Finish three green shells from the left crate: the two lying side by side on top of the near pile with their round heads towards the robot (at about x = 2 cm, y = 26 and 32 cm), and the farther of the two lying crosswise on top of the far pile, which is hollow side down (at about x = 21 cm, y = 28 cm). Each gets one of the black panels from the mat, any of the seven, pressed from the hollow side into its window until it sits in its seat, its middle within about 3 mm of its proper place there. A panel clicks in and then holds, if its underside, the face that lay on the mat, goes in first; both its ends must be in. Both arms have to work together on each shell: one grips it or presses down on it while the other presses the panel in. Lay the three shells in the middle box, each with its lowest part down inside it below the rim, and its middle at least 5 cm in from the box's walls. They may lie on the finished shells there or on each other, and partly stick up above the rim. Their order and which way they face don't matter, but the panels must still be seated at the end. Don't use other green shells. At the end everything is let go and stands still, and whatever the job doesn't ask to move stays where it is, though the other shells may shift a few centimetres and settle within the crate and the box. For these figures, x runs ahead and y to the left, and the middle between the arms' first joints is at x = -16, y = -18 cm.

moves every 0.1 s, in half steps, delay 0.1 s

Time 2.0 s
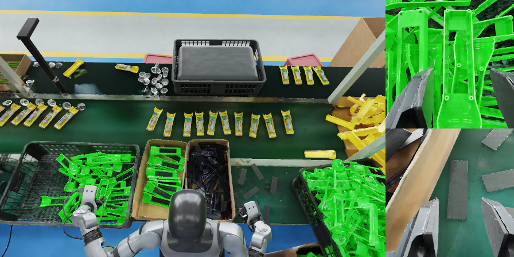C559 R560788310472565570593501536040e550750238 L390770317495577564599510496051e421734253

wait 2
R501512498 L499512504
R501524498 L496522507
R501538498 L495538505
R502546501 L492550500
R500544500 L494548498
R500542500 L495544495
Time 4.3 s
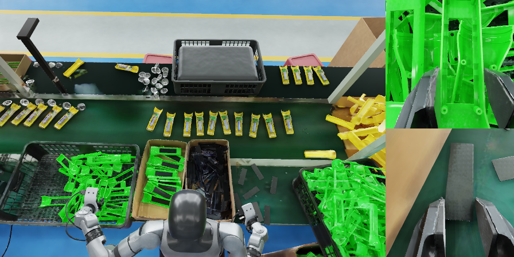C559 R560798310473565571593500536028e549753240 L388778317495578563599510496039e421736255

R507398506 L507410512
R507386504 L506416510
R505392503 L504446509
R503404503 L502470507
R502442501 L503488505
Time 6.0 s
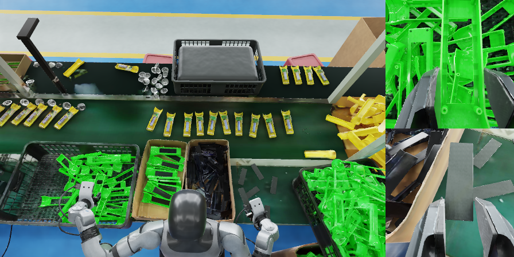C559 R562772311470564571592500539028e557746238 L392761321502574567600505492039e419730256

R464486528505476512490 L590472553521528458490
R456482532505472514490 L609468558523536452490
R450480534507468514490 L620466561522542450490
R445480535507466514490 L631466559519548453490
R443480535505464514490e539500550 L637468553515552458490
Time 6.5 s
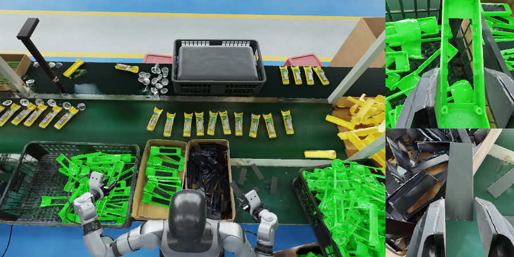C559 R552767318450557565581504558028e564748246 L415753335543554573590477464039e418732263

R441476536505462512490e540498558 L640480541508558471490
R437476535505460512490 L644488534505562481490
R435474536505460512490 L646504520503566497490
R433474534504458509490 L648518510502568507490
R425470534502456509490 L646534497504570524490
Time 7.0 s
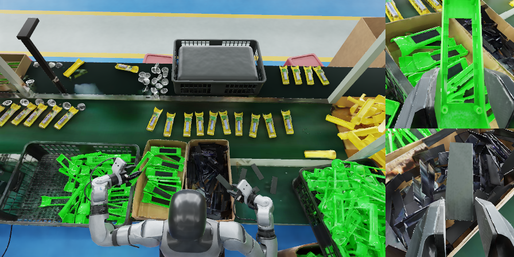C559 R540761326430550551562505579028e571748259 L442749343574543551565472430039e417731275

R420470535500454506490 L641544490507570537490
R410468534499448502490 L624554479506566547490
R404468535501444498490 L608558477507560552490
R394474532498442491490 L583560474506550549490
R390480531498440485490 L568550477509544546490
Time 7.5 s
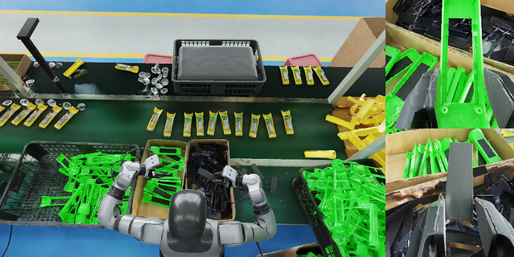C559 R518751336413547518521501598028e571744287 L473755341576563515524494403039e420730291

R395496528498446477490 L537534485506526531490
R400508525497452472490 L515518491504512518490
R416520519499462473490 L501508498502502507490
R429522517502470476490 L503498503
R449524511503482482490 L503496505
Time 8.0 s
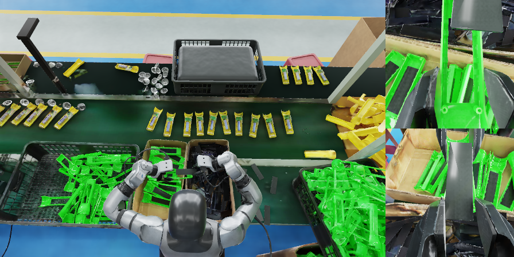C559 R497751340421560487485502599028e560737310 L478760339568573508514498401039e423732297

R461520508505490489490 L503496505
R479508509505496495490e488486513 L503496503
R487494509507498498490e496482509 L501498502
R492486506
R492486506
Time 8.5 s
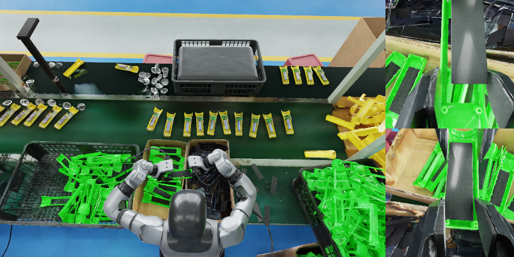C559 R493756340425564483480504598028e555735314 L478760339568573508513499401039e423731298

R494484507506500502490
R494484509506500502490
R495486505
R497490503
R498494501
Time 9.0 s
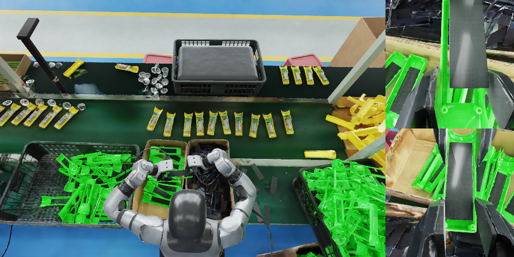C559 R492754341425564484480502598028e555734314 L478760339568573508513499401039e423732298

hold
hold
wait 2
R496506499502500499490
R494510500504500499490
R490516499507502498490
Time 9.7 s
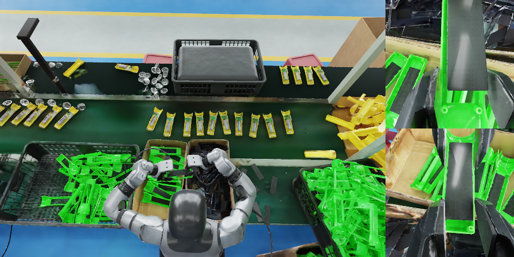C559 R491754341425564485480500598028e555734315 L478760339568573508513499401039e423732298

R488522499507502496490
R488520499505502495490
R490518499
R496512501501502496514
R499510502501502498508
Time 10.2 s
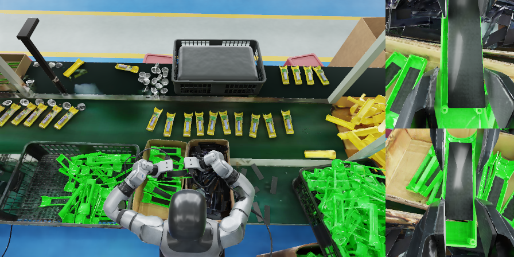C559 R488756340425565487481497598028e554736315 L478760339568573508513499401039e423732298

R502508501501502498507
R502506501
R502506501
R503506503
R496504501500502500463
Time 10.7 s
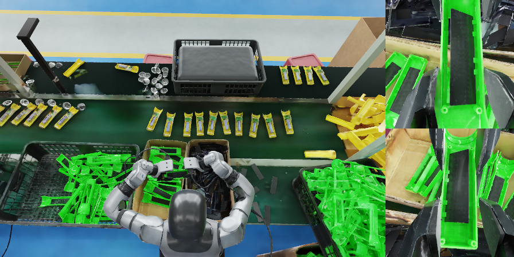C559 R488756340425565488482497598036e553736315 L478760339568573508513499401039e423732298

R490502499499502504463
R480500497498506508478
R474498497497508510500
R470496496499508510500
R470498494499506512500
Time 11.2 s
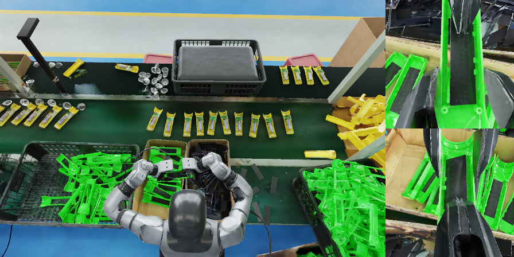C559 R484757340422562491486497599000e552738314 L478760339568573508513499401039e423732298

R475502493497504510500
R478506496498504506500
R486512496
R490518497
R495520497
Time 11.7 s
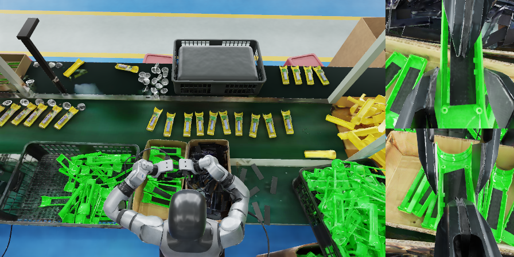C559 R480759340419559493489497599000e550741314 L478760339568573508513499401039e423732298

R496520499
R500520500
R500520500
R500514500
R501512498
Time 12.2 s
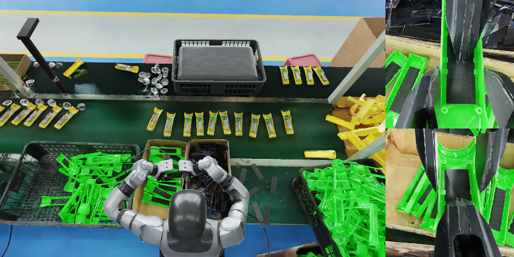C559 R480761340419558493489496599000e549743313 L478760340568573509514499401039e423732298

R502512499
R502510499
R503498497
R505486497
R511474497496500499540
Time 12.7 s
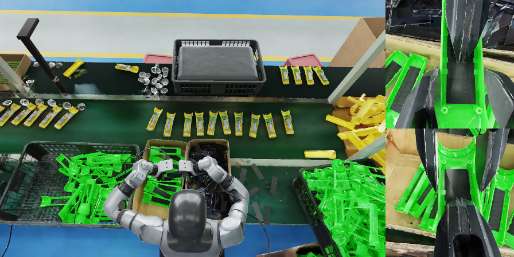C559 R480761340419559493489496599000e550742313 L478760340568573509513500401039e423732298

R517464498498500501540
R521462499499498502529
R525462498501496502524 L497504497
R525466500503496503524 L492510498495496505490
R526470505503498503524 L486514498492494506490
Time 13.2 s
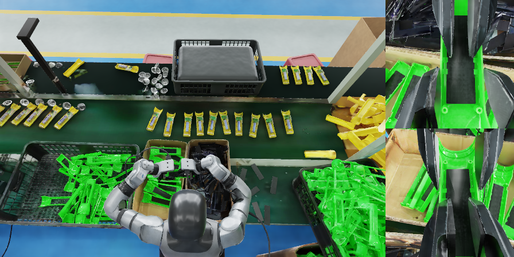C559 R484757340420559492489498599016e552740313 L481757340571570509509503400039e423732298

R519478507503500503523 L482520499492492508490
R514482508504500501523 L477522500490490508490
R512486509504502501523 L475524500489490510490
R512486509504502501523 L475524500489490510490
R512486509504502501523 L475524502489488510490
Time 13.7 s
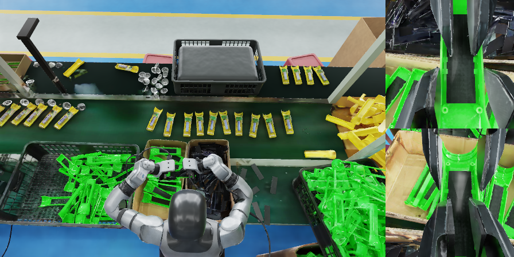C559 R485756339419558491488498599016e553740313 L481756339572569508507504400039e423732299

R512486509504504501523 L475524502489488510490
R510486509504504501523 L475524502489488510490
R510488509504504501523 L475524502489488510490
R511488511504502501523 L475524502491488510490
R511488511504502501523 L475524502491488510490
R511488511504502501492 L475524502491488510490
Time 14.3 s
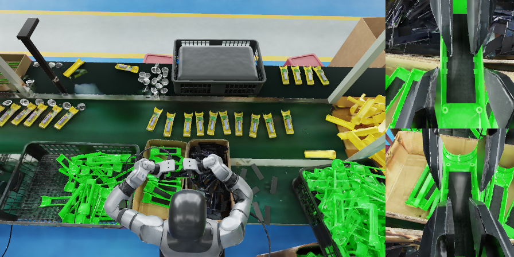C559 R485755339419558491488498599016e553740313 L481756339572569508507504400039e423732298

R510488511504504499492 L475526502489488510490
R510490511502504499494 L477522500492490508490
R500494500 L496506499
R500496500 L498504501
R500500500
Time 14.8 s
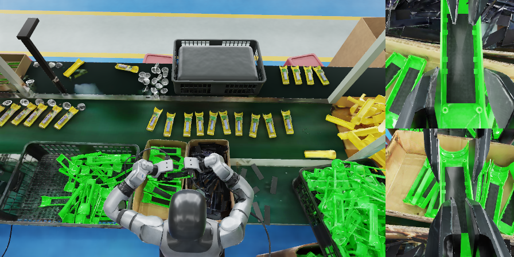C559 R486754340419559493489497599009e554739313 L478760339568573508513499401039e423732298

hold
hold
hold
R524492502498502501500 L492504498501488496490
R550484507495506503500 L485510496502476492490
R579480513492516508500 L474512487503466490490
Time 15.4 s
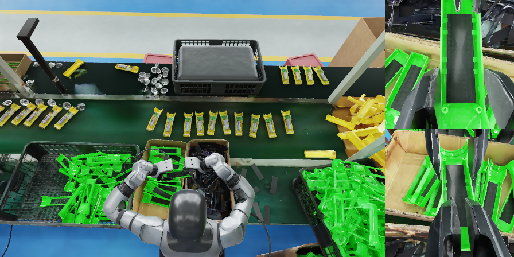C559 R491753342419559494492498600009e557739311 L476762339567573513520499402039e422732294

R590480513488524513500 L473508485507464489490
R609488516484536514500 L464514472507464498490
R622494518481544516500 L462516465509466504490
R632512518480556513500 L461522459509476513490
R634524519480562511500 L465526460508484517490
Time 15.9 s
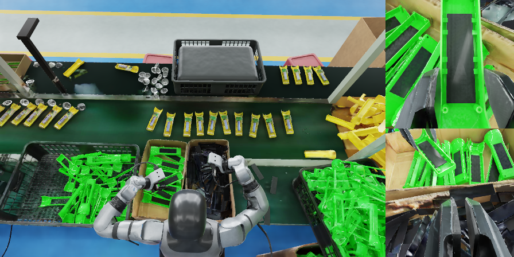C559 R516754345416552511520512597009e569739299 L466771331559575530547499412039e417731279

R636536519482568506500 L472532464507492520490
R638542518484570500500 L474540466506496524490
R640550510487570494529 L482544473503502521490
R641552506488570491529 L491544479500504515490
R643554500489572489517 L498530485498504508490
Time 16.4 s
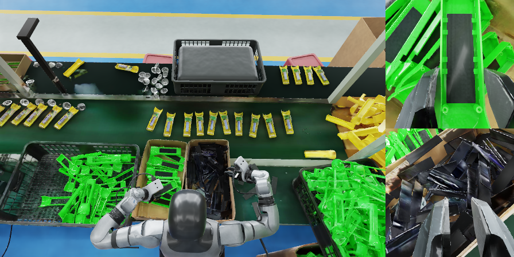C559 R546766346431557545566524571036e575742282 L460779325547581535549509413039e417731271

R646554495490572485500 L502518486
R647556485490574483500 L501510490
R648558479491574481500e488526458 L501508490e499486502
R650556471491576479500e483530462 L500506492e497484503
R652556464492578475500 L503506490
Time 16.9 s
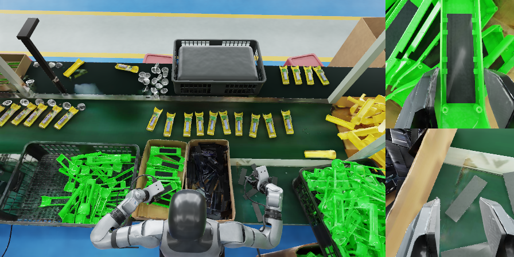C559 R575778344469566568595519525038e574746272 L460781324545582535548510413039e417730271

R644550455492572475500 L504504493
R632544454492566477500 L502504494
R613536455491558479500 L501502496
R599534456492552481500
R560522468493530486500
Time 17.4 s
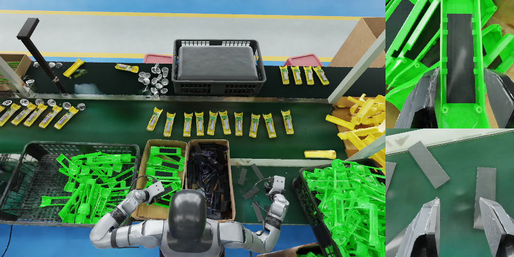C559 R601787336512570570597506477038e571751269 L461781323546582533548508413039e417729271

R532512480494514490500
R511504490495502495500
R506504491
R504504491
R504504491
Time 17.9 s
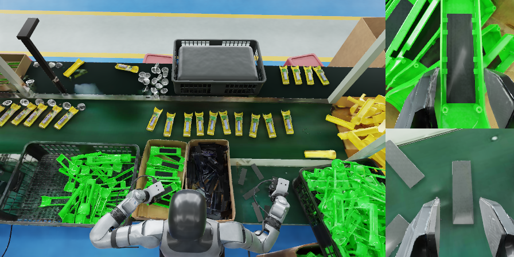C559 R604789335518571568596503471038e570752268 L461781323546582533548508413039e417729271

R504502493
hold
hold
L500504500
L500510500
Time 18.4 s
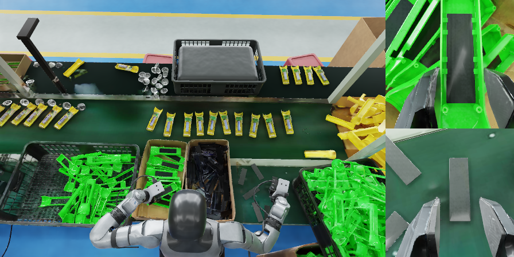C559 R605789334519572567596501471038e570752268 L461781323546582533548508413039e417729272

L500510500
L501512498
L499512498
L500500500
L500500500
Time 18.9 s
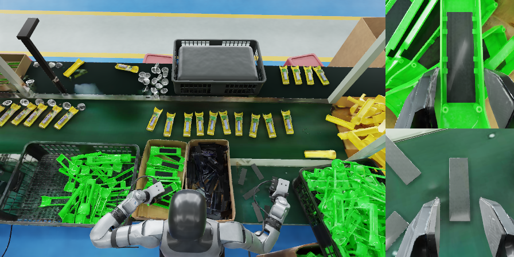C559 R605789334519572567596501471038e570752268 L461783323546582534549508413039e417729272

hold
hold
hold
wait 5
L500494500501500498508
L498490499
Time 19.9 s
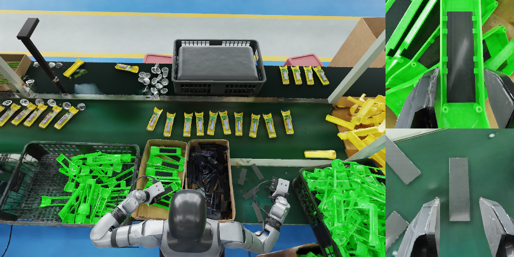C559 R605789334519572567596501471038e570752268 L461783323546582533548508413039e417729271

L497476497502500501514
L494462498502500501512
L488442499502498499508
L481428501
L463420507503488497500
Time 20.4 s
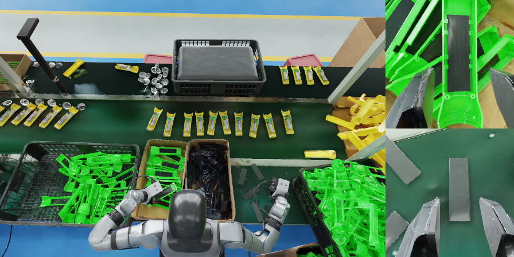C559 R605789334519572567596501471038e570752268 L458775321546583532549507413051e417728268

L447418513503482495500
L419430518502470492500
L397440522503460490500
L369458527504450491500
L353470525504446491500
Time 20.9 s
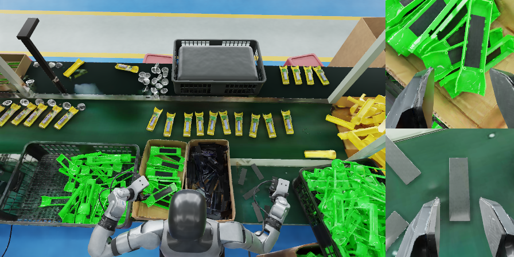C559 R605789334519572567596501471038e570752268 L442762324544580542567502425051e418729261

L343486516505444495500
L341494508505444497500
L340506495506446502500
L340512487505448505500
L343524475503448511500
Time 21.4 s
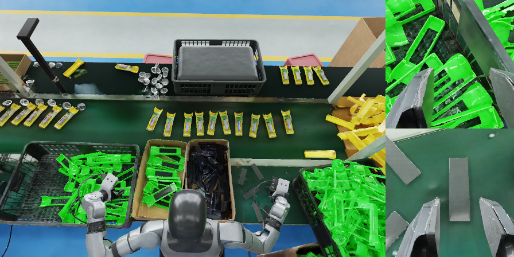C559 R605789334519572567596501471038e570752268 L410762325526577559591501458051e419730259

L345530467501450513500
L360532465500454516500
L369534463497458518500
L393530466497466518500
L406528465498470516500
